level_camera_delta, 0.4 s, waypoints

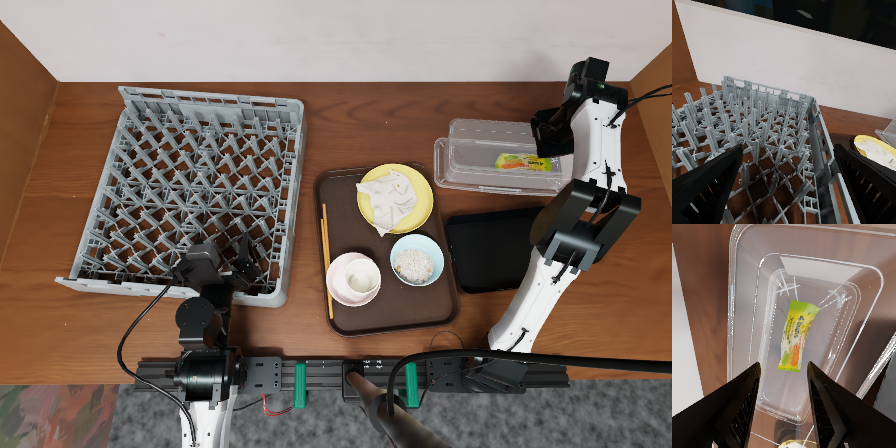R 479 786 489, 13 96 23, 13 21 -97, 45. L -209 720 229, -2 15 99, 98 -21 5, 91. Camera 900, 1 94 35, 100 -1 0

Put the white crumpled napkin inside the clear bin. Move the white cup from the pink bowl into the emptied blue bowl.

R459446491506478494501 L501498500500500500500
